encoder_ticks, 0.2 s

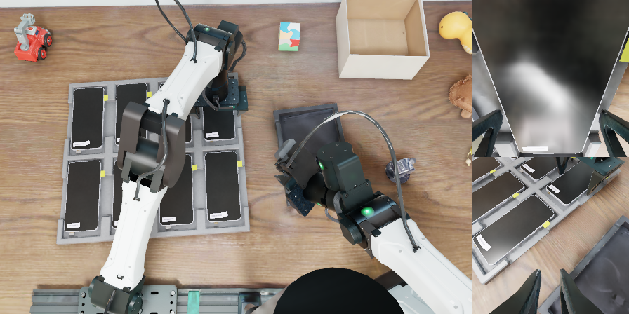R joints 27 63 28 -10 -18 -15, 247 -69 112, 46 57 -68, 77 -64 -2, 19. L joints -23 147 129 -78 3 -25, 431 70 20, -11 0 -99, 6 -100 0, 91. Camera 18 15 885, 33 1 -94, 0 -100 -2
2355,2770,2370,1931,1843,1872,19,1792,3724,3520,1155,2081,1766,91

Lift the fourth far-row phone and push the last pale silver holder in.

2355,2770,2370,1931,1843,1872,20,1792,3715,3528,1149,2083,1766,92
